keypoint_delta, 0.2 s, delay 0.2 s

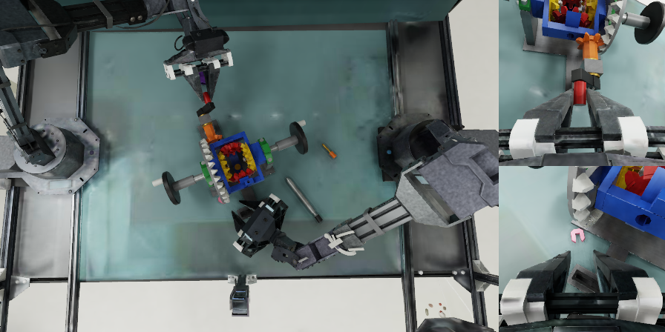R -10 757 14, -64 59 49, 60 -1 80, 29. L -94 685 283, 16 61 -78, -89 -25 -37, 13. Camera 797, 2 99 16, 100 -2 0

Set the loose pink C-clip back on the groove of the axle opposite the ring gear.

R484507506494496497499497504 L500500500504501502496499498
